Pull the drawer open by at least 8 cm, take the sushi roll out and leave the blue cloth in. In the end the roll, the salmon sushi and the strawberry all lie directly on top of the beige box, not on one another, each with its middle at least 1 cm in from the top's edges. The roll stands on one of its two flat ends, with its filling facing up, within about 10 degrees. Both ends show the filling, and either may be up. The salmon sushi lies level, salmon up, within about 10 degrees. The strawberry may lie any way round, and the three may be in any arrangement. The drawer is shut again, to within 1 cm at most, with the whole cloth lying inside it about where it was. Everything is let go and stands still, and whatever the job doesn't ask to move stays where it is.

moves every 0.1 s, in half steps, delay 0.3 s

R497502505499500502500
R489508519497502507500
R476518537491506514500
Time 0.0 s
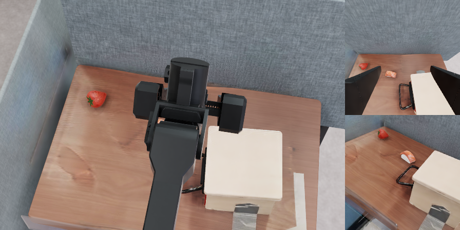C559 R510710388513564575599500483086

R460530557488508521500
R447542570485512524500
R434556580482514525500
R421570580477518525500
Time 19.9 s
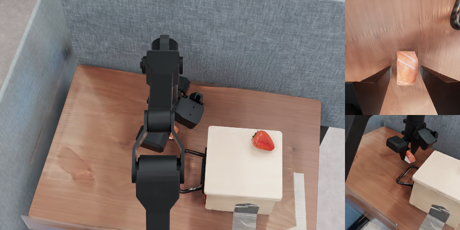C559 R494774406500600501467501406044

R500502500500500500490
R500500500500500500490
R500500500500500500495
R500500500500500500490
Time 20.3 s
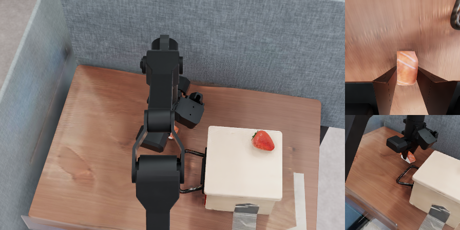C559 R494774407500600501467501406029

R500500500500500500495
R500500500500500500495
R507472494500500500495
R512446488503500499505
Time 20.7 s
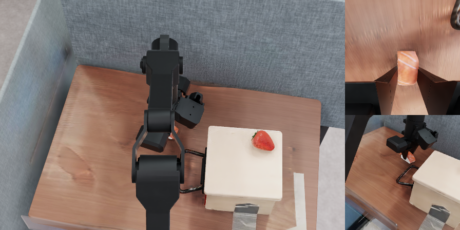C559 R494774407500600501467501406026

R533426471506502496500
R550424459509502495500
R558424452511500496500
R558424452511500496500
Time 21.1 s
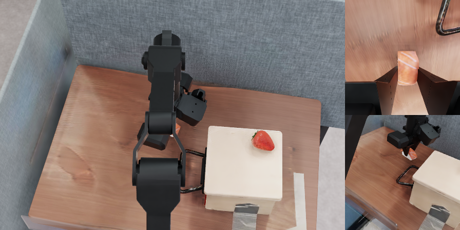C559 R496767405500600502466502406025

R557424454511500496500
R556426451509500495500
R558424452509500495500
R556424451511500496500
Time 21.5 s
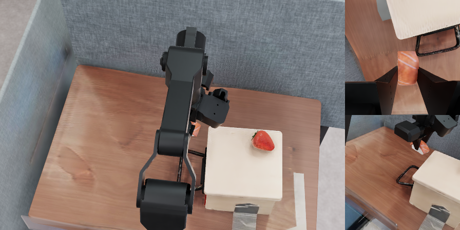C559 R507751396503599510466510407025

R557422454511500496500
R555424453511502496500
R533454471505500498500
R510486489
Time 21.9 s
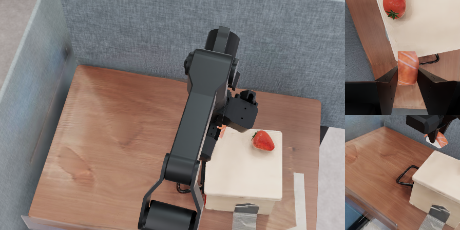C559 R519736386506598516466518408025

hold
hold
hold
hold
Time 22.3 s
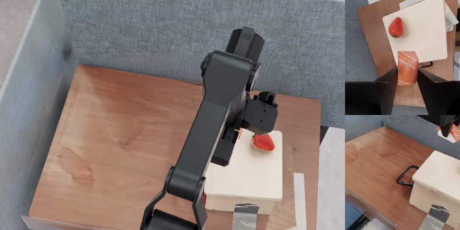C559 R525728382508598520467521408025

R512510492497500501500
R546536473488500501500
R583564446479500503500
R595580425472500509500
R583574422475500511500
R554550441485500508500
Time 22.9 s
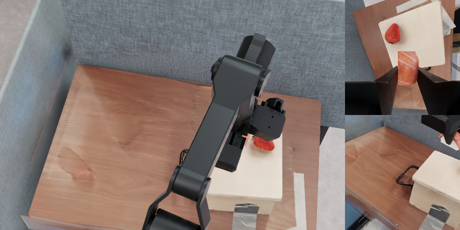C559 R531732378506599515466516407025

R521522474494500504500
R503506495
hold
hold
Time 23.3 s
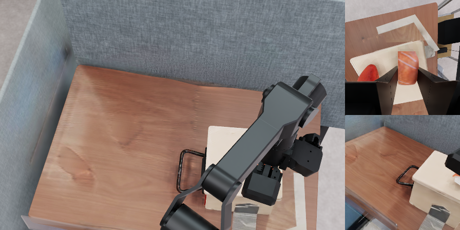C559 R545744365500600501466501406025

hold
R500510500
R500520500
R500514500500500500531
R502504501500500500531
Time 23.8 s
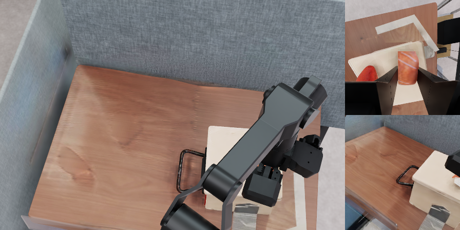C559 R544745365500600501466501406025

R502500501500500500519
hold
hold
hold
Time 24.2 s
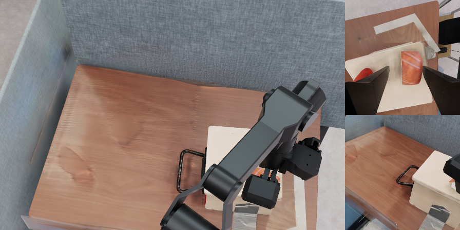C559 R544747365500600501466501406057

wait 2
R495468502503498499500
R490440502503496499500
R467430509508484493500
R449434516513472486500
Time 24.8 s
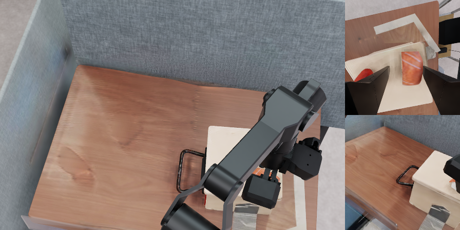C559 R545746365500600501466501406056

R437436521517464483495
R435438521518466486495
R433440522518466486490
R433440522516466485490
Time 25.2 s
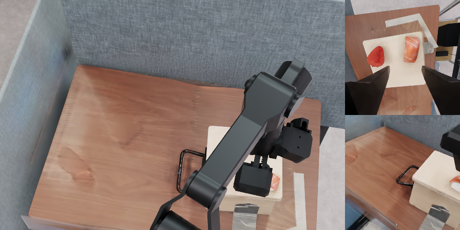C559 R537733367506600508479509403054

R461464513509480491490
R488488503504494497500
hold
hold
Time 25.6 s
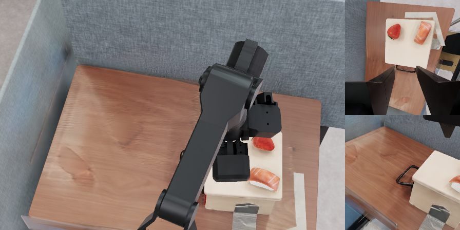C559 R525722371512597521503521402037

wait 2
R499504502496496498500
R491522509489482495500
R478542519480462491500
R468562527472446485500
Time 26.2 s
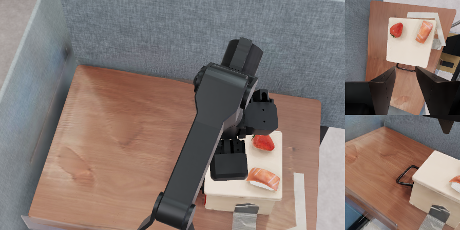C559 R524721372512597522504521402033

R458576529465432481500
R452586526459422479500
R446590521456416480500
R442588515456414480500
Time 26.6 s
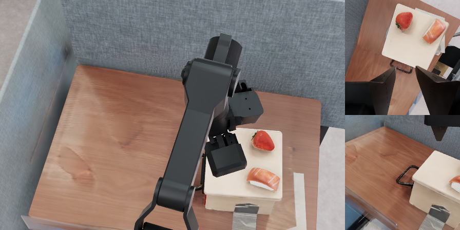C559 R519730375515598511533505406033

R442582511456416480500
R447572504458424481500
R456560499464434483500
R469544496475450488500
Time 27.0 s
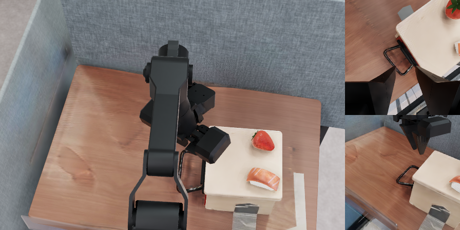C559 R509748379527596494578474443033

R481528498484470492500
R494510499493488497500
R499502502
R500500500
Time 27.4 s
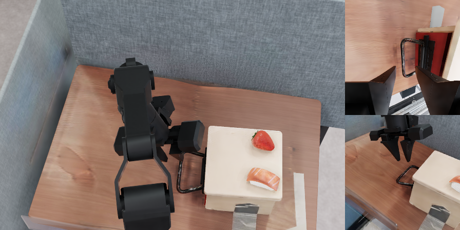C559 R501759379540591487590459487033

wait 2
R505510498
R509522495
R511528496
R512526497
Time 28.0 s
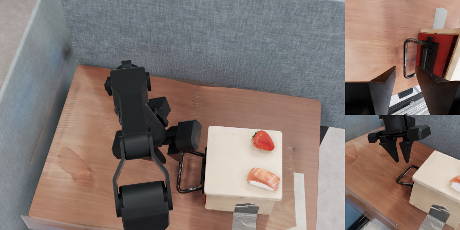C559 R501760379541590487590458490033

R512526497
R515526496
R512528497
R508516497
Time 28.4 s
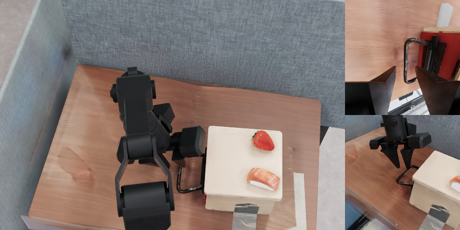C559 R503765378541590487590458490033

R503506499500500500494
R500500500500500500494
R500500500500500500488
R500500500500500500488
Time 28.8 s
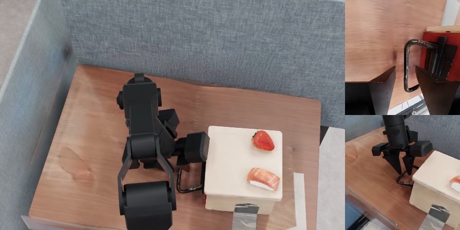C559 R505769377541590487590458489033

R500500500500500500494
R500500500500500500494
R500500500500500500491
R500500500500500500495
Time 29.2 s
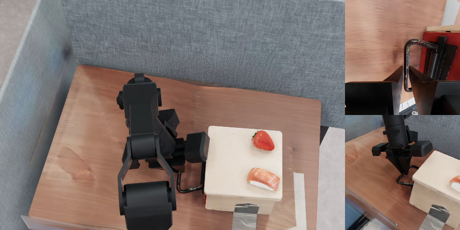C559 R505769377541590487590458489012

R500500500500500500495
R500500500500500500495
R488500501500498500504
R477500502
R470498504
R467498504
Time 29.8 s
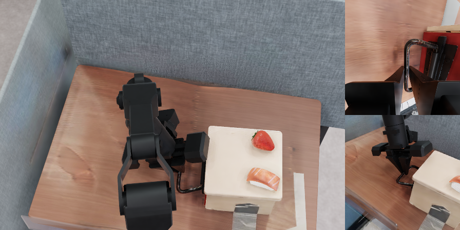C559 R505769377541590487590458490007

R468500503
R472500503
R472500503
R471500504
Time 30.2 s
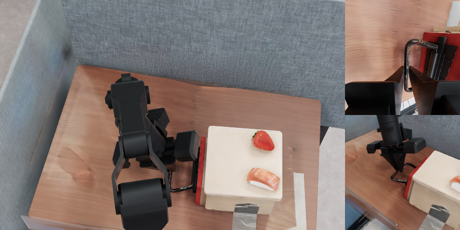C559 R499769378541590487590457490007

R469500505
R470500504
R468500503
R470500504
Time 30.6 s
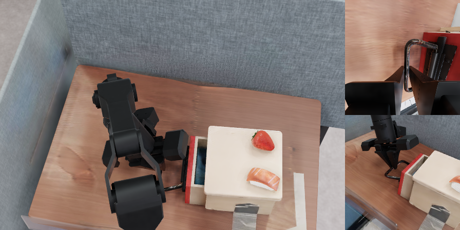C559 R494769378542590487590457490007

R471500502
R471498504
R470500504
R468500503
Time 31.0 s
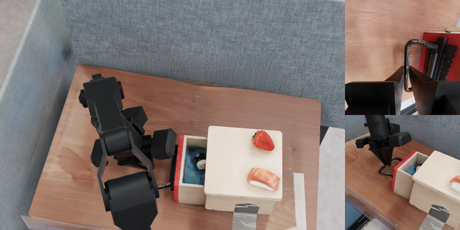C559 R488769379542590487590457490007

R470500504
R472500503
R483498503500500500537
R493500501500500500537
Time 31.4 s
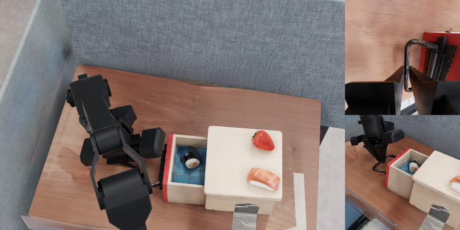C559 R482769380542590487590457490007

R498500499500500500526
R500500500500500500505
hold
hold
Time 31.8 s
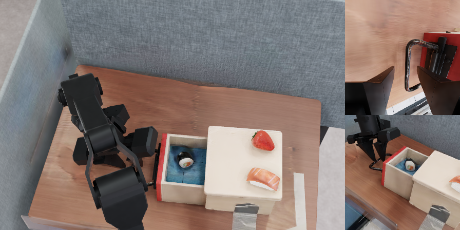C559 R479769380542590487590457491042

hold
R492476503
R483452503
R491434500505500513500
R504428497512498526500
R526432492516496532500
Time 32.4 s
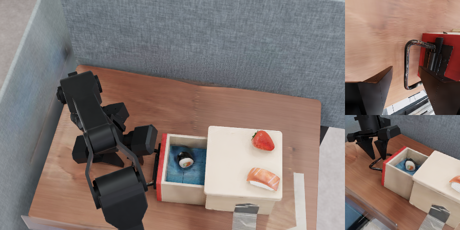C559 R478766381542590487590457490045

R539440487515496529500
R553450485515496529500
R559454483515496529500
R561454482514496531500
